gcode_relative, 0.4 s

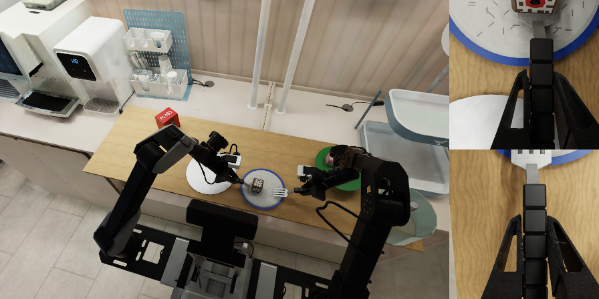R 343 -224 112, -3 47 -88, 100 3 -2, 16. L 335 31 87, 0 -68 -73, -100 -3 2, 16. Camera -95 -41 904, 56 15 -82, 26 -97 0

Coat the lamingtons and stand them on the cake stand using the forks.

T1 G91 G1 X0.0 Y0.0 Z0.0 A0.0 B0.0 C0.0 S0.0
T2 G91 G1 X0.1 Y-10.6 Z15.2 A13.1 B0.4 C0.0 S0.0
